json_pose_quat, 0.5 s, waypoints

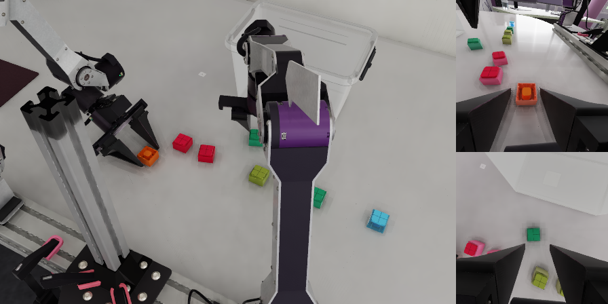R 382 -84 67, 22 8 -97, 32 -95 0, 45. L 247 117 20, -5 -81 -59, -100 6 0, 52. Camera -206 -311 735, 57 30 -76, 46 -89 0
{"right": {"position": [0.382, -0.084, 0.067], "rotation": [0.021, -0.980, -0.163, -0.114], "gripper": 0.045}, "left": {"position": [0.247, 0.117, 0.020], "rotation": [0.331, 0.610, -0.649, 0.311], "gripper": 0.052}}

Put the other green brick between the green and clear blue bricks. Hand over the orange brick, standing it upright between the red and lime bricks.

{"right": {"position": [0.392, -0.070, 0.070], "rotation": [0.024, -0.976, -0.176, -0.123], "gripper": 0.047}, "left": {"rotation": [0.331, 0.609, -0.650, 0.312]}}
